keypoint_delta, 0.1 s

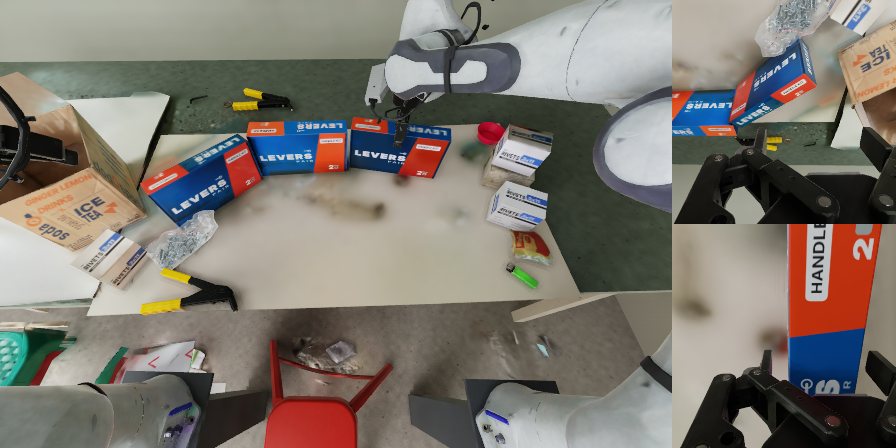R 182 569 623, 1 100 -1, 20 1 98, 88. L -442 307 288, 2 87 49, -100 2 0, 88. Camera 702, -1 87 50, 100 1 0

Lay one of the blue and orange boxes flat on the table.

R502505496500501504496498505
